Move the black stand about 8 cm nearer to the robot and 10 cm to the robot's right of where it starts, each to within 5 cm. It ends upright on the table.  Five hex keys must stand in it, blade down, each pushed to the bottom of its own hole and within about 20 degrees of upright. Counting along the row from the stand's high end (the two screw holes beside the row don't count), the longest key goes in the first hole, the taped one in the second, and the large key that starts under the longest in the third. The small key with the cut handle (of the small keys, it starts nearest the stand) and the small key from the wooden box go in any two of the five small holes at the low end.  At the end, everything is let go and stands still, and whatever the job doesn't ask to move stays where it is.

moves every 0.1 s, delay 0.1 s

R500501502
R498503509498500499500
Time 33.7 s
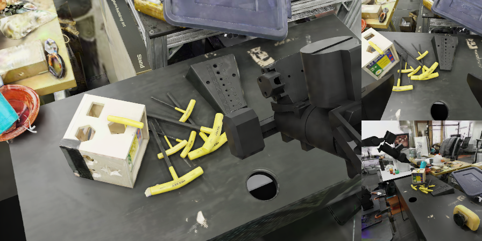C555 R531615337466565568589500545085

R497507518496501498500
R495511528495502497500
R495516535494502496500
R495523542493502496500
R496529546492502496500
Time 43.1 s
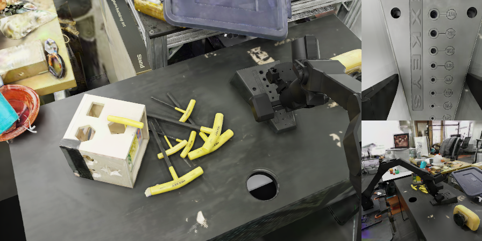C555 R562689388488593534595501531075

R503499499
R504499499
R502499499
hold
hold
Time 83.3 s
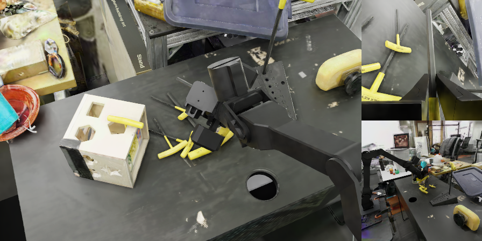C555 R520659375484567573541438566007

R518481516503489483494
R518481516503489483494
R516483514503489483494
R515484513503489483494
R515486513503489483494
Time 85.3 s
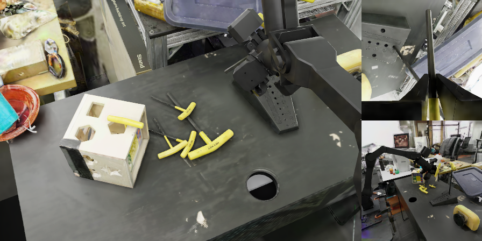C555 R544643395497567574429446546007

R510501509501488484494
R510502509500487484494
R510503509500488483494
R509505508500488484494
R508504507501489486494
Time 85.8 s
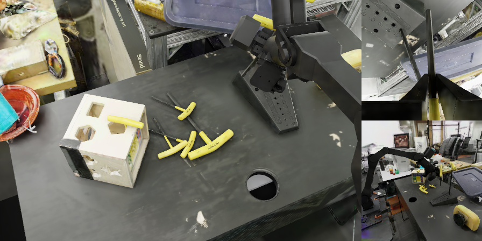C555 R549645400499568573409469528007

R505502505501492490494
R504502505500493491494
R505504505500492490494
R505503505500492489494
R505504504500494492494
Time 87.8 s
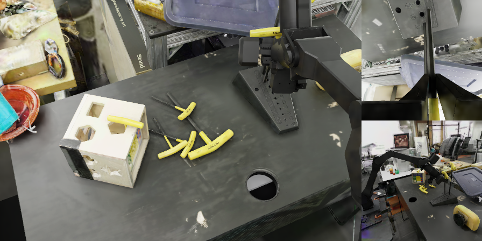C555 R556653406502569573400500503007

R499498501
R499498501
R499498501
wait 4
R502501501
R503502502
R502502503
R501500502
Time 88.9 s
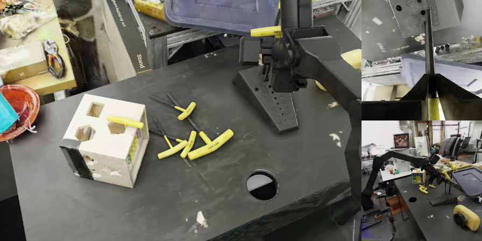C555 R556653407502568573400500503007

R502501502
R502502502
R503502503
R501501502
R501502502
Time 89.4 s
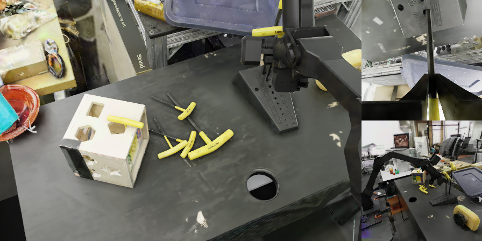C555 R557654408502568573400500503007

R503503502
R503503502
R502502501
R500502502
R500502502
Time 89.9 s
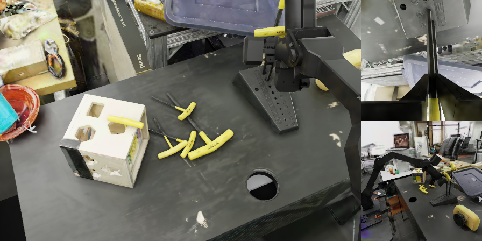C555 R559655408502568573400500503007

R500503502
R500503502
R499503503
R499503503
R500502502
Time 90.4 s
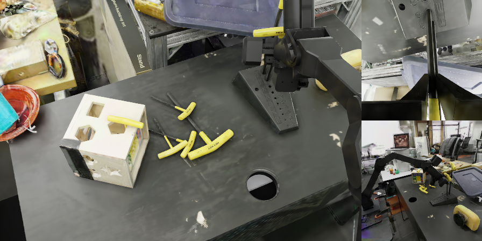C555 R558656410502568573400500503007

R500502501
R499502500
R500503500
R500504500
R500504500
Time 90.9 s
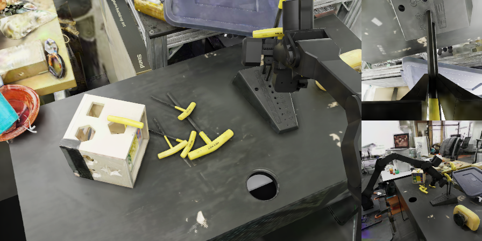C555 R558658410502568573400500503007

R500505499
R500505499
R500506499
R500505499
R500506499
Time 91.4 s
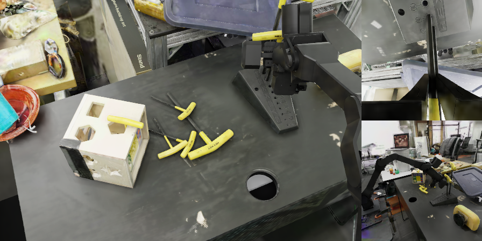C555 R558660410502568573400500503007

R500506500
R500505499
R500505499
R500505499
R500505499
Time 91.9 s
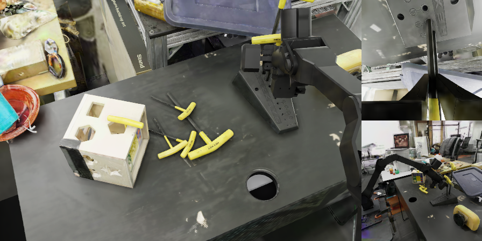C555 R558662410502568573400500502007

R500505499
R500505500
R499507499
R500506499
R500506499
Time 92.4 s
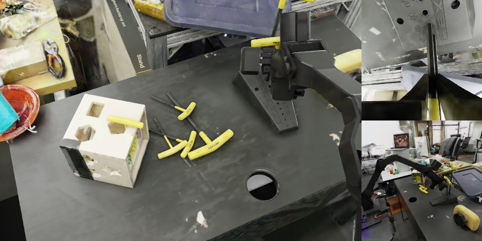C555 R558664409502568573400500502007

R500506499
R500508499
R500508498
R500506498
R500500500500500500494
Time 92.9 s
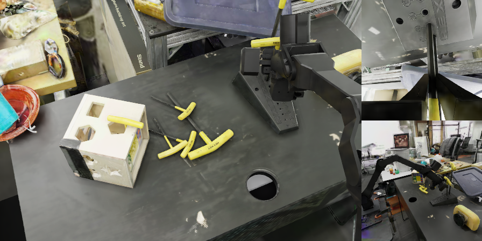C555 R558664410501567574400499502007

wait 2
R500503499
R500501499500500500514
R500502499499500500507
R499502499499500500506
R501500500500500500495
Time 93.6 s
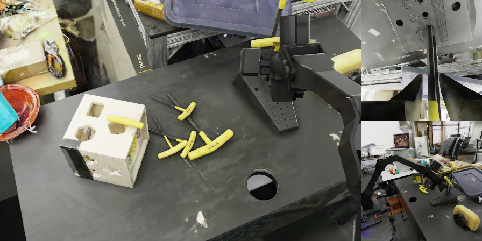C555 R558665409501567574400500502014

R500500500501500500505
hold
hold
hold
R500485482
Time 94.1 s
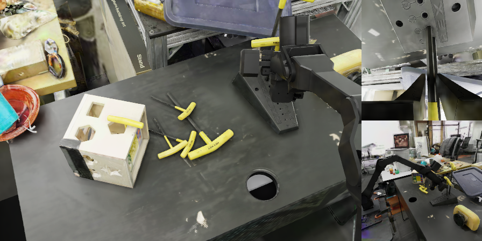C555 R558665409501567574400499502013

R500470465
R499476474
R499492491
R501502499
R502502500
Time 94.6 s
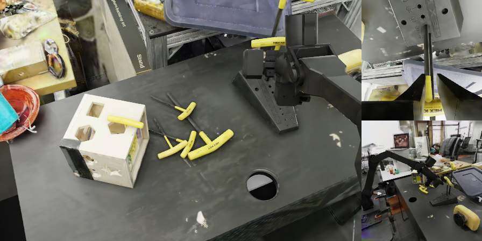C555 R558657401501567575400500502013

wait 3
R499501500
R498500500499501502500
R496501501499502504500
R493502502499503506500
R491503502499504508500
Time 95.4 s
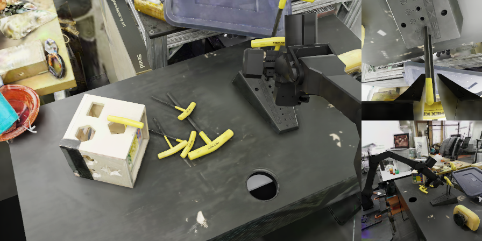C555 R557657401501568574400497504013

R488503502499505511500
R487503502498507512500
R486504503497507513500
R483505503497508515500
R482505503497509516500
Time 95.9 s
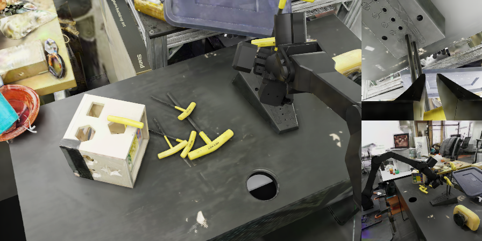C555 R551660402496570571404478516013

R481506502496510517500
R480507502495511518500
R478508501494511519500
R477507501494512519500
R477507501493513520500
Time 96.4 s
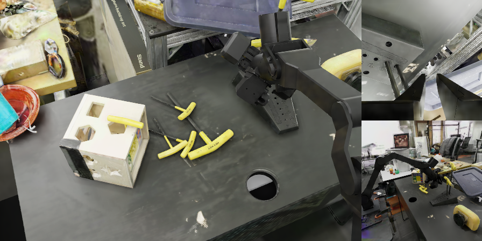C555 R542663402488573567419453536013

R476508500492513520500
R476509499491514520500
R475509499491515520500
R475509498490515520500
R474509497489515520500
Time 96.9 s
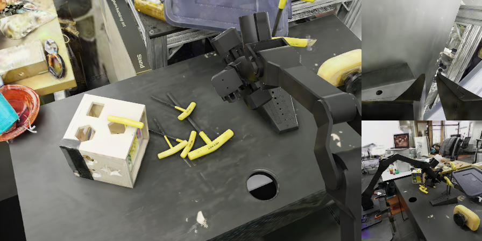C555 R530668402478577560451438561013

R475509497488515519500
R475509496488516519500
R475508495488516518500
R475508495488516517500
R477509495487515516500
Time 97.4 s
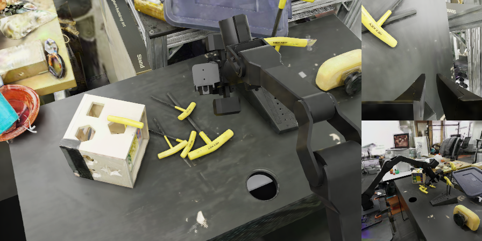C555 R518672400469580551491444582013

R478509494487515516500
R478507493487515515500
R478506493487515513500
R479507493487514512500
R481507493488513512500
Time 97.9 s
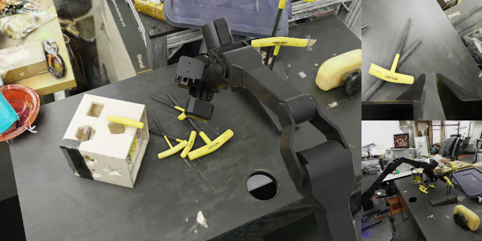C555 R507677396462582542526466590013

R483506493489512511500
R484506494490511509500
R486504495490511508500
R487504494491509507500
R489504495492508506500
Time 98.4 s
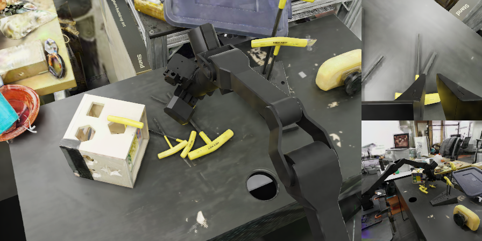C555 R499680393457583535549488587013

R490503496493507505500
R493501497495505504500
R494502497496504503500
R497502498498502501500
hold
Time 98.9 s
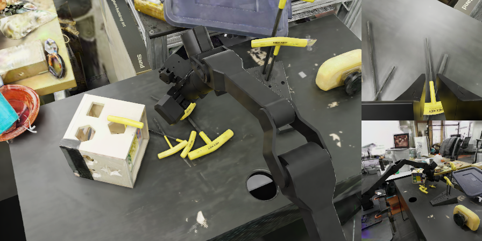C555 R495681391455584531558500582013

hold
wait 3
R498501501
R498503501
R498504502500501500500
R498504502
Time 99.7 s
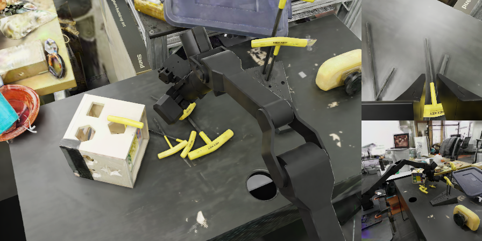C555 R495682391455584532558500581013

R499501502
R499502502
R499504502500501500500
R498504502
R499505501
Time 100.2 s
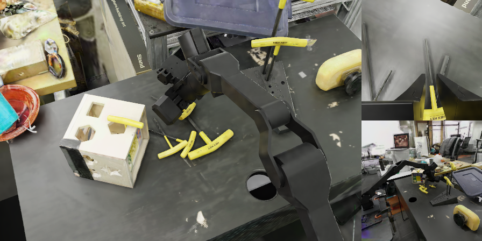C555 R494684392456584532559500581013

R499503501
R498502501500501500500
R498503502
R498503502
R498505502499501500500
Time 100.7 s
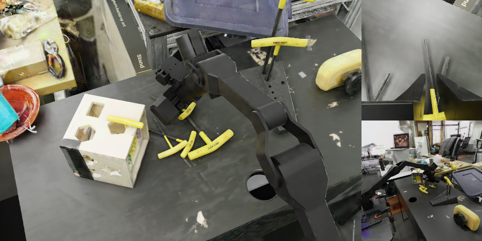C555 R493685393456584533560500580013

R499503501
R498502501
R499503501
R499503503501501501500
R499505502
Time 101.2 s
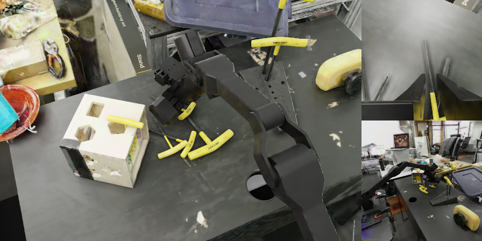C555 R492687394456584533561500579013

R499504501
R499503500
R498504501499501500500
R498504502
R499503502
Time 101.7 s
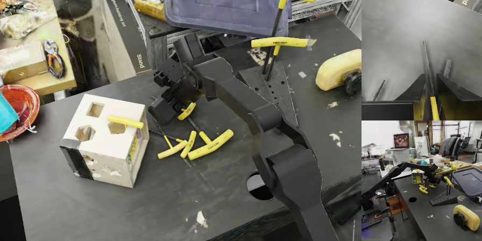C555 R492688394456583534562501578013

R499503501
R499505500
R499505501
R500504501
R500503501
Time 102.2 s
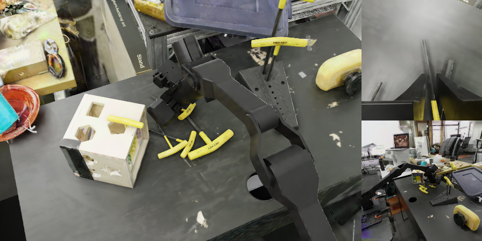C555 R491690395457584533562501578013

R499504500
R499505501
R499505500
R500503501
R500502500
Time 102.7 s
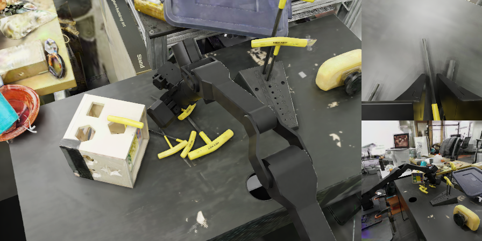C555 R491692395456583534562501578013

R501502499
R501503499
R501502500
hold
hold
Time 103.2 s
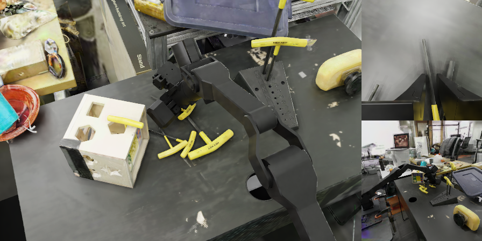C555 R491692395456583534562501578013

R500502499
hold
hold
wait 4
R500500500500500500487
R500500500500500500487
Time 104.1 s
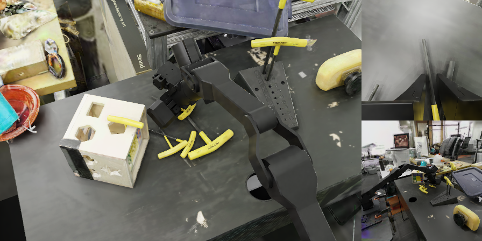C555 R491692395456583534562501578008

hold
hold
hold
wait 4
R503488499501499499499
R506475499
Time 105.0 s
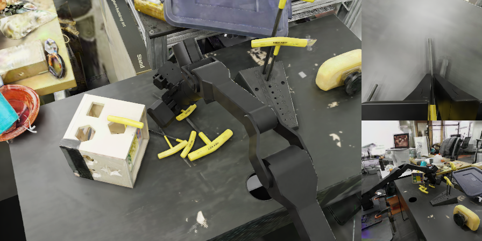C555 R491692395457584534562501578002

R513466499506494495499
R518462499511490492499
R521468498513488490499
R522473497513487490499
R524477498513488489499
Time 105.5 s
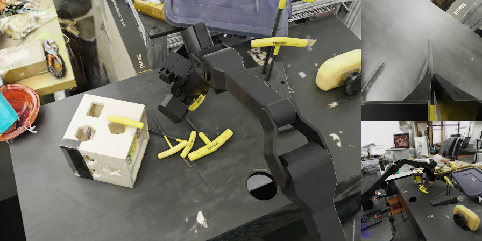C555 R498678393461584538549484585002

R525478497512488489499
R521483498510491491499
R517488499507493493499
R513490500506494494499
R513489499506494494499
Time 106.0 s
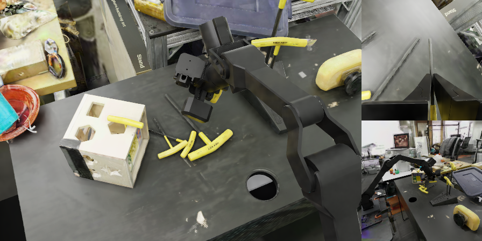C555 R509671392466583545530465588002

R508492500505496496499
R510493501505497496499
R512493500505496495499
R514492499506494493499
R514492500506494493499
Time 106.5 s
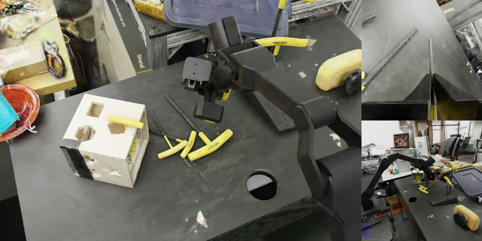C555 R514669391469582548519456588002

R513492499506494493499
R514493499506494493499
R514493499507494492499
R512493500506495494499
R512495500505495493499
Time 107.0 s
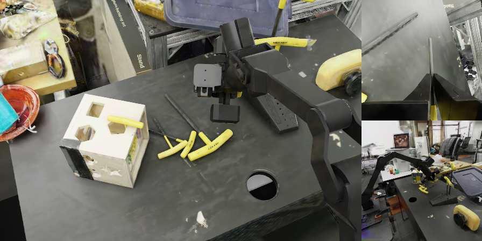C555 R521667390474581553503446584002

R513496500505494492499
R516495500506494491499
R511495500505496494499
R511496500505495493499
R513497500505494491499
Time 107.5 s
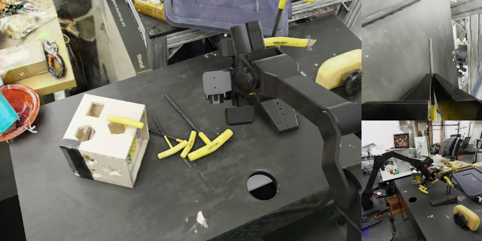C555 R527666390479580556489441580002

R515497500506493489499
R516497500506493489499
R515498499506493489499
R514499500506493490499
R515499500506493489499
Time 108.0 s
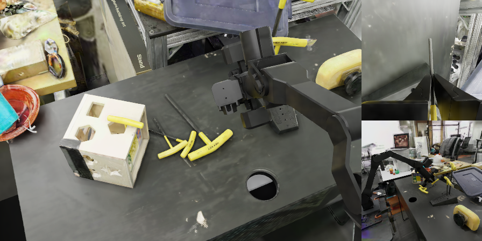C555 R534666389485578561468438572002

R515498500506492488499
R513498500505494489499
R513498500505494489499
R514499500505493488499
R512499499504494489499
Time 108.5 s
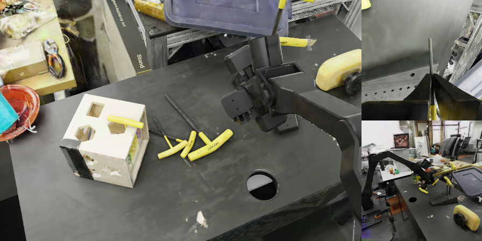C555 R540667388492575565448441562002

R513498500504494489499
R514498499505493487499
R510498500504494489499
R511499499503494488499
R513499499504493487499
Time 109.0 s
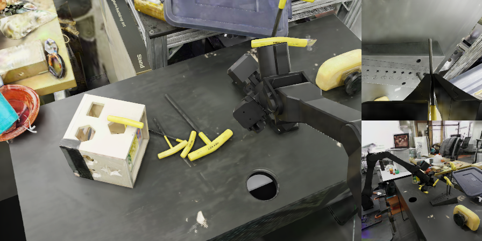C555 R546668387498572569430450551002

R511499500503494489499
R511498500503495489499
R512497500503494487499
R509498500503495489499
R509497500503495489499
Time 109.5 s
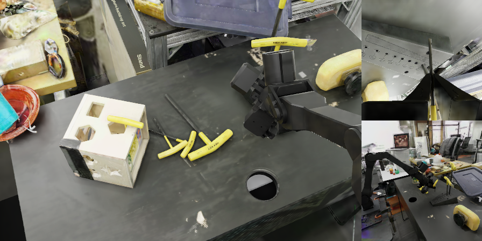C555 R552669387505569572416464540002

R509498500502495488499
R509498500502495488499
R508499500502495488499
R509498500502495488499
R508498501502494488499
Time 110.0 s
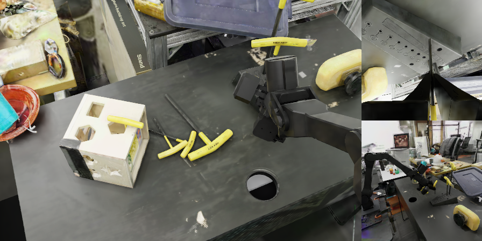C555 R556669386511566575407481531002

R505498501501497493499
R504499502501498495499
R504500502501498495499
R504500502501498494499
R504500501501498494499
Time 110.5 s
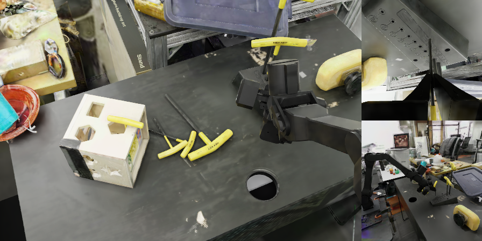C555 R558670386515563576404492525002

R504500501501498494499
R504500502501498495499
R504500503501499497499
R503499504
R503500504
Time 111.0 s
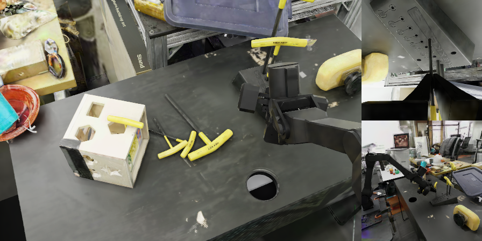C555 R560671387517562577403500522002

R502498504
R502497505
R502498505
R503499505
R502498505
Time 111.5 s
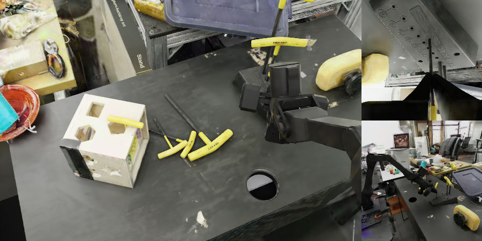C555 R561673388518562577403500523002

R501497503
R500497502
R500497502
R500497502
R500496502
R500497501
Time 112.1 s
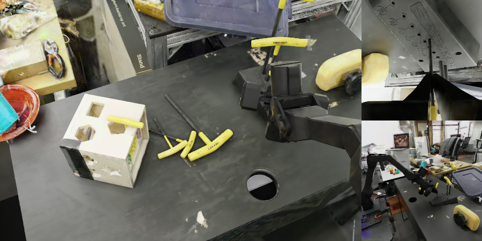C555 R561672389518561577403500523002

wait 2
R502500501
R503501502
R504501503
R502501502
R502501502
R503502502
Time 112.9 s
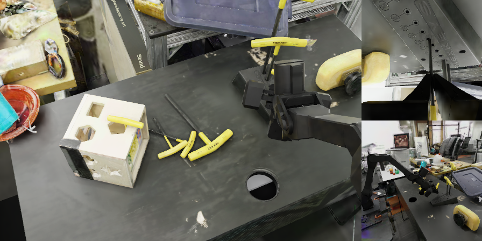C555 R563672390518561577403499523002

R503502502
R502500502
hold
R500501502
R500501502
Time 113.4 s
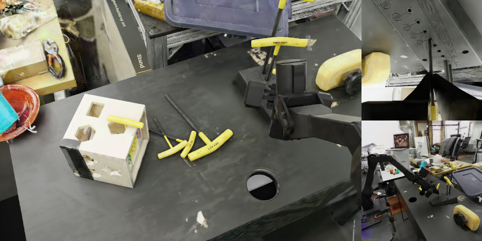C555 R564673391518561577403499523002

R500501503
R500501502
R499502502
R500501502
R501501503
